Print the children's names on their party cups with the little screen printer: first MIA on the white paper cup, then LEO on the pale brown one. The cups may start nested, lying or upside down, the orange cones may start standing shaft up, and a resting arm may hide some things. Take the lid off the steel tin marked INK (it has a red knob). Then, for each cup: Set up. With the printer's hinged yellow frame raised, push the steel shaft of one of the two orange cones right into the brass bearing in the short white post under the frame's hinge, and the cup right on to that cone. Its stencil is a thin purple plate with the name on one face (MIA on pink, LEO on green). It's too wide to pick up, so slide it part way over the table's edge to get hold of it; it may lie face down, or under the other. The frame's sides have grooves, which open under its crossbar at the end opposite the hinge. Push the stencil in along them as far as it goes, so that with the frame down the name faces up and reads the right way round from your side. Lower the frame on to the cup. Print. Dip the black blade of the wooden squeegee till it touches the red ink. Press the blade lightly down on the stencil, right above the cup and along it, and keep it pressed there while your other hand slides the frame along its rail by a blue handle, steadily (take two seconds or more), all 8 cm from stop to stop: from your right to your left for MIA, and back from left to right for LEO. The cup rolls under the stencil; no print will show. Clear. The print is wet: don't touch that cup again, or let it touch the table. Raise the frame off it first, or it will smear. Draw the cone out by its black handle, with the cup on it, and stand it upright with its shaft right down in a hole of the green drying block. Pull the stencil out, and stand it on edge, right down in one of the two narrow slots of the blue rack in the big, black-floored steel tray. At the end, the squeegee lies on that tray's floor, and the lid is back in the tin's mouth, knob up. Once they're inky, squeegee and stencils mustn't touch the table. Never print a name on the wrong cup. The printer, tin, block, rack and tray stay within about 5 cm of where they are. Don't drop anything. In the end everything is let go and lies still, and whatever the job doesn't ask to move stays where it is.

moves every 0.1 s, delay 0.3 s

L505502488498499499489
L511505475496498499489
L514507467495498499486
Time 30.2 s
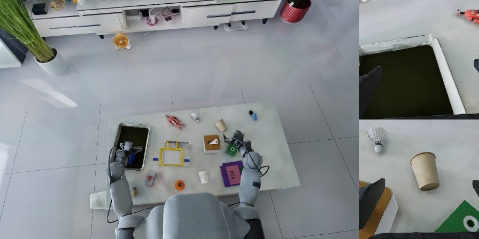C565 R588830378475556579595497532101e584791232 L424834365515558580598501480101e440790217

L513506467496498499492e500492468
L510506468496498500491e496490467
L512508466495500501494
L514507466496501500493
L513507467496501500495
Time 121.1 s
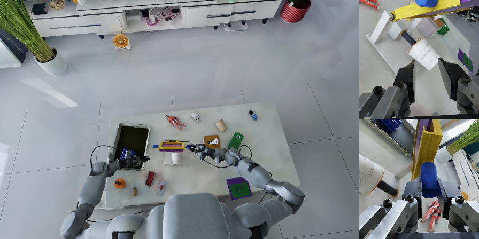C565 R514822345412530536500423563019e631757260 L450827331587538533550435443027e387755230

R500526484517500500500
R500528485516500499500
R501529488516501499500
R501528491517501500500
R502529493516500499500
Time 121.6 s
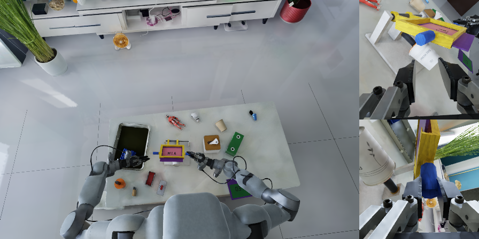C565 R513831337412518543499407537019e628763254 L450827331587538533550435443027e387755230

R502529495516500499500
R503519498509501499482
R502511500501501499482
R502502501499501500483
R502502501
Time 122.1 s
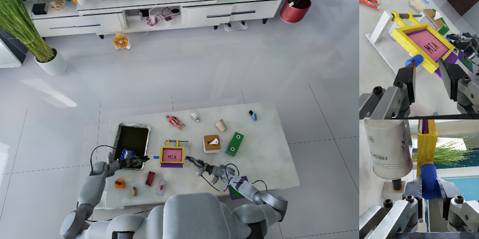C565 R513842334412504546499400508018e620771253 L450827331587538533550435443027e387755230

R501502501
R509502501500500499490
R517503501
R522503501501500500490
R521504501e504498496
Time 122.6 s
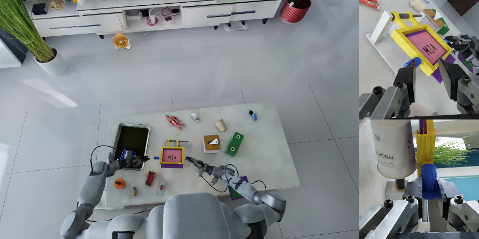C565 R513843333412504547499400507018e619772253 L450827331587538533550435443027e387755230

R521503501
R522502501501501499490
R522503501
R519502501
R514502501
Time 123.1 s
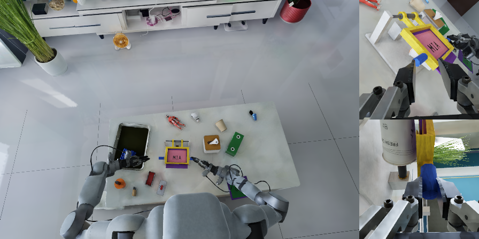C565 R522844333412504546499400506018e621771252 L450827331587538533550435443027e387755230

R512503501501501500490
R510503501
R510503501501500500490
R508503501501500500490
R505505501503500499490
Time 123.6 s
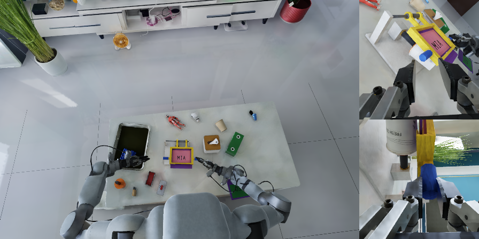C565 R529844333412503547499400505018e623769252 L450827331587538533550435443027e387755230

R503508501505501499490
R502507501504501500490
R502505501
R502503501
R502502501
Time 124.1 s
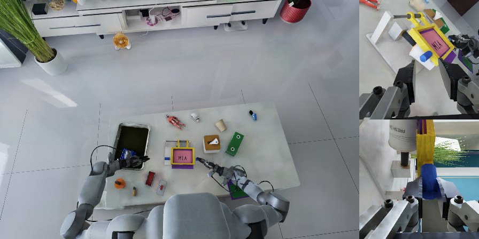C565 R531846333412501547499400499018e621770252 L450827331587538533550435443027e387755230

R502502501
R502502501
R502502501
R502502501
R502502501
R502502501
R502502501
R502502501
R502502501
R502502501
R501502501 L495507489503495502500
R501502501 L490513478506490505500
R502502501 L488519466507489506500
R502502501 L490516466508490506500
R501502501 L490516467507490506500
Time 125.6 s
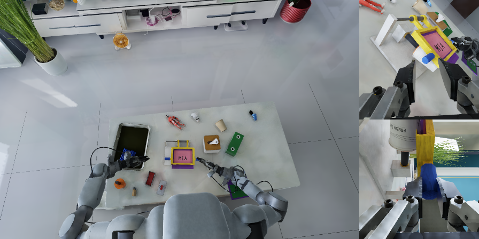C565 R531846333412500547499400499018e620771252 L448829330584538539555438444027e386753226

R501502501 L489515467506489506500
R502502501 L489514467506489506500
R502502501 L489514466506489507500
R502502501 L489513466505489507500e507489468
R501502501 L490512466505489507500e511492468
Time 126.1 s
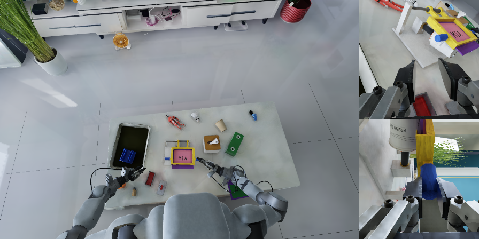C565 R531846333412500547499400499018e620771252 L441837315567539563573455449027e385744207

R501502501 L489510467506488507505
R502502501 L488510467505488507505
R502502501 L488510466504488507500
R501502501 L488509467505488507500e530504459
R501502501 L489509466504487507500e539507454
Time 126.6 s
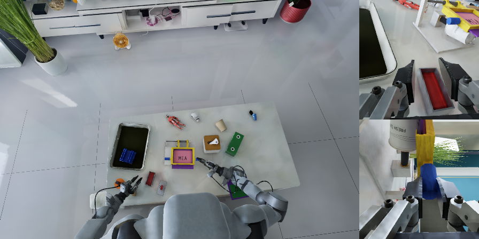C565 R531846333412500547499400499018e620771252 L435843301549539578587470460030e389739193

R502502501 L484508468504485508500
R502502501 L489504481502492505500
R502502501 L492504483501493504500e531504474
R501502501 L490503483501492506500e540506470
R501502501 L491505478500491505500
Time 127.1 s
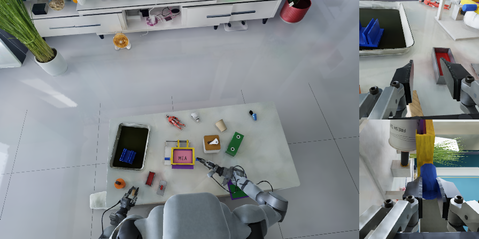C565 R531846333412500547499400499018e620771252 L429847285526537589596485478032e403741174

R502502501 L492501488500494504500
R502502501 L495501491500495503505e527503485
R502502501 L496502491499495503500e532505483
R501502501 L495503491499494503500
R501502501 L494501494499495503500
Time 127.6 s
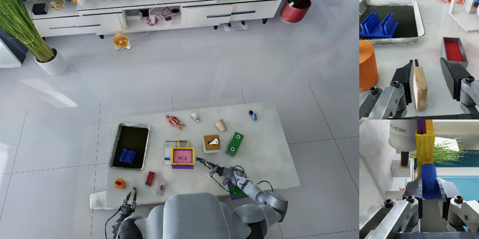C565 R531846333412500547499400499018e620771252 L425849279513538592599493489033e415742165

R502502501 L497501493499496503500
R502502501 L497501493499497503500e525502490
R502502501 L498501493499497502500e529504490
R501502501 L495500495500496502500
R501502501 L497500497
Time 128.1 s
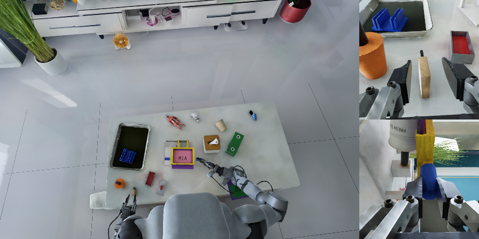C565 R531846333412500547499400499018e620771252 L424850275505540591600498496036e425743160

R502502501
R502502501
R501502501
R502502501
R502502501
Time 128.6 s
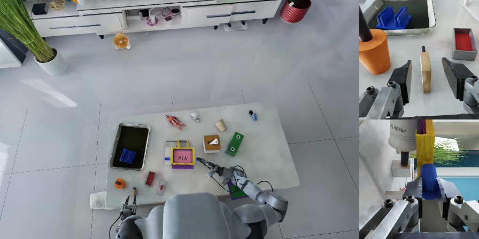C565 R531846333412500547499400499018e620771252 L423850274501540591600500499036e432744158

R501502501
R501502501
R502502501
R502502501
R501502501
R501502501
R502502501
R502502501 L500510507
R502502501 L500518512
R501502501 L501517513
R501502501 L501515511e511519508
R502502501 L502514509e513517507
R502502501 L499511509
R501502501 L499509507
R501502501 L500508506
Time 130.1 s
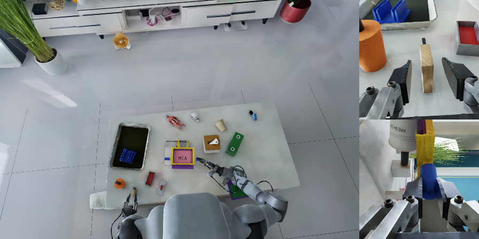C565 R531846333412500547499400499018e620771252 L423857278501541591600500499036e434751161

R502502501 L502507506
R502502501 L502506506
R501502501 L503506506
R501502501 L502507505
R502502501 L502504504500501500464e506506503
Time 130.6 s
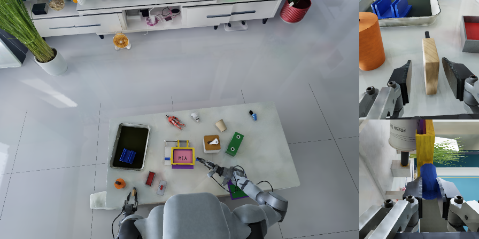C565 R531846333412500547499400499018e620771252 L422861280500541591600500500036e436755163

R502502501 L502501502500501500464e505503501
R501502501 L500500502500500500475
R501502501 L500499502500500500487
R502502501 L500499502500500500487
R502502501 L500499502500500500487
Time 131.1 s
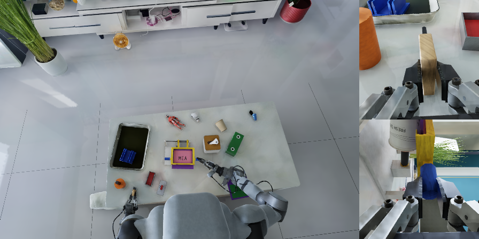C565 R531846333412500547499400499018e620771252 L423863281501541591600500499014e437758164

R501502501
R501502501
R502502501
R502502501
R501502501
R501502501
R502502501
R502502501
R501502501
R501502501
R502502501
R502502501
R501502501
R501502501 L500484500
R502502501 L500468500
R502502501 L506466506497505499490
R501502501 L512474512493511499490
